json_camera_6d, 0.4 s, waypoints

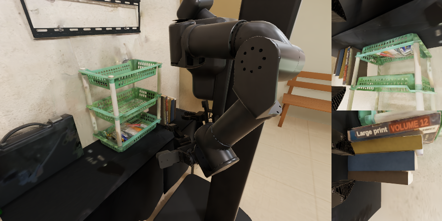R 140 37 1275, -81 -6 58, 56 -38 74, 44. L 11 134 770, -43 -6 90, -16 -98 -14, 105. Camera 680, 0 -89 -45
{"right": {"position": [0.140, 0.037, 1.275], "rotation": [-0.177, -0.925, -0.336, 0.556, -0.375, 0.742], "gripper": 0.044}, "left": {"position": [0.011, 0.134, 0.770], "rotation": [-0.891, 0.202, -0.406, -0.157, -0.977, -0.143], "gripper": 0.105}}

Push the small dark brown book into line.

{"right": {"position": [0.162, 0.036, 1.215], "rotation": [-0.173, -0.929, -0.327, 0.555, -0.366, 0.747], "gripper": 0.105}, "left": {"position": [0.011, 0.134, 0.770], "rotation": [-0.891, 0.202, -0.406, -0.157, -0.977, -0.143], "gripper": 0.105}}
